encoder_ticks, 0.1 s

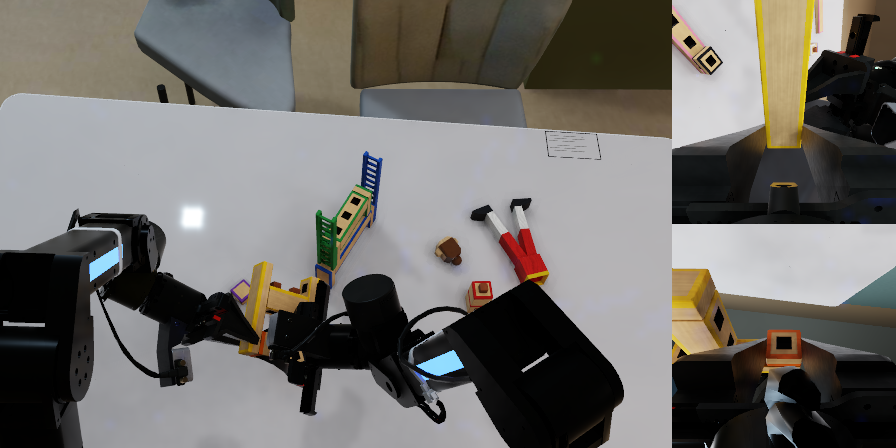R joints 31 115 41 37 -39 -39, 303 65 189, 19 88 -44, -98 15 -13, 31. L joints -3 124 75 -60 54 -152, 310 93 204, -24 -77 -59, -19 -55 81, 31. Camera 6 -11 1023, 50 -2 -86, -4 -100 1
2405,3353,2516,2465,1600,1605,31,2016,3454,2898,1365,2665,316,31

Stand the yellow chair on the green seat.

2404,3346,2527,2448,1569,1590,0,2017,3460,2906,1347,2669,330,0
